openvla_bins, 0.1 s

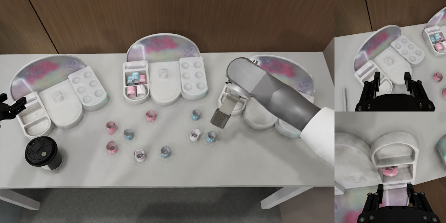R 230 -74 880, 20 0 98, -86 -47 18, 44. L -390 -30 701, 17 -46 87, 98 18 -10, 46. Camera 833, -1 -46 -89

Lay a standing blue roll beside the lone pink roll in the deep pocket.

125 137 122 115 114 157 158 128 128 128 128 128 128 160
